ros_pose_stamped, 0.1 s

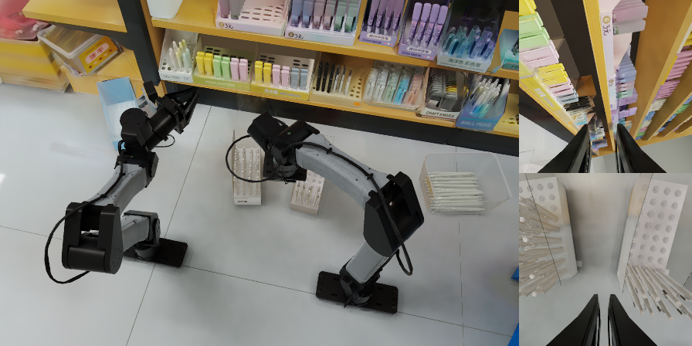R 212 -44 168, 32 4 -94, 11 -99 -1, 10. L 317 213 289, 88 -47 12, -17 -8 98, 23. Camera -379 -109 1100, 52 12 -84, 21 -98 0
right_pose: {position: {x: 0.2119, y: -0.0438, z: 0.1679}, orientation: {x: -0.985, y: -0.053, z: -0.166, w: 0.012}}
right_gripper: {position: 0.0104}
left_pose: {position: {x: 0.3169, y: 0.2129, z: 0.2889}, orientation: {x: 0.593, y: 0.298, z: 0.432, w: 0.611}}
left_gripper: {position: 0.0231}

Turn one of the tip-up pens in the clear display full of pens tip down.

right_pose: {position: {x: 0.2083, y: -0.0139, z: 0.1670}, orientation: {x: -0.987, y: -0.056, z: -0.152, w: 0.012}}
right_gripper: {position: 0.0099}
left_pose: {position: {x: 0.3169, y: 0.2129, z: 0.2889}, orientation: {x: 0.592, y: 0.298, z: 0.432, w: 0.611}}
left_gripper: {position: 0.0236}
